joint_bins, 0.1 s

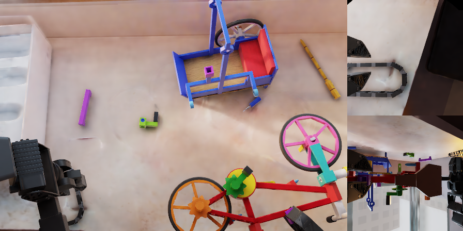R joints 54 -45 -1 -109 77 -19 -47, 218 -189 131, 71 70 1, 0 -1 100, 18. L joints -68 76 -101 -120 -38 -18 -60, 280 288 42, 1 0 -100, -32 95 0, 28. Camera 159 0 909, 32 6 -94, 2 -100 -6

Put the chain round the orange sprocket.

128 128 128 128 128 128 128 0 129 127 127 130 127 129 130 67
